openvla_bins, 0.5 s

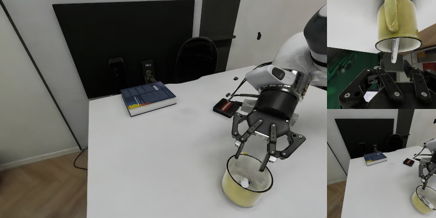R 188 113 320, -52 84 -19, 77 35 -54, 46. Camera 410, -4 -81 -58

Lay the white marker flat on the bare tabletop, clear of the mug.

128 128 127 128 128 128 131
